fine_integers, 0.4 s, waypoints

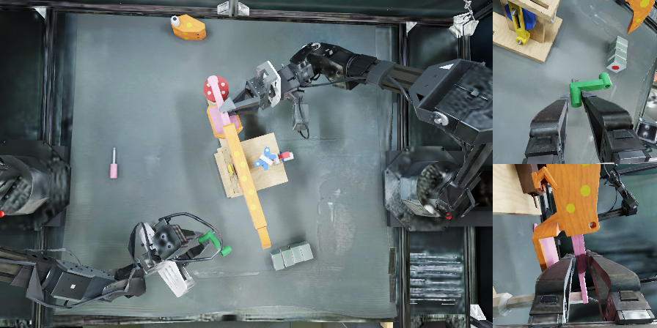R 152 12 167, -55 84 3, 14 6 99, 13. L -112 59 97, 26 -71 -65, -76 -57 32, 13. Camera 10 10 846, 5 -6 -100, 1 -100 6
15248,1213,16655,4081,-18512,-18172,1294,-11201,5908,9713,22179,-9156,7516,1264

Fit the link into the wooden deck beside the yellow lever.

15241,1188,16669,4072,-18512,-18161,0,-9561,4333,11490,22315,-7583,3302,0
